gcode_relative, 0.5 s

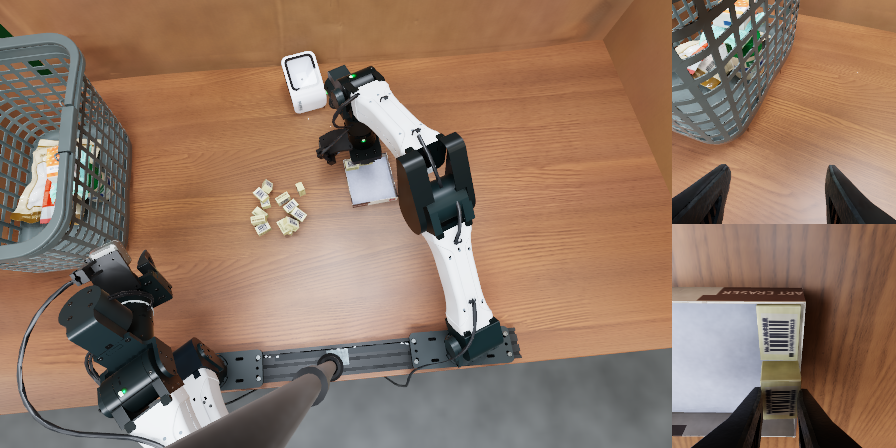R 441 -110 38, 1 -15 -99, 100 7 0, 19. L 190 336 193, 80 32 -50, 37 -93 0, 52. Camera 20 -10 824, 32 -2 -95, -9 -100 -1

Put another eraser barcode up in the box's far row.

T1 G91 G1 X0.3 Y-1.4 Z0.0 A0.1 B-0.1 C0.0 S34.1
T2 G91 G1 X0.0 Y0.0 Z0.0 A0.0 B0.0 C0.0 S52.6
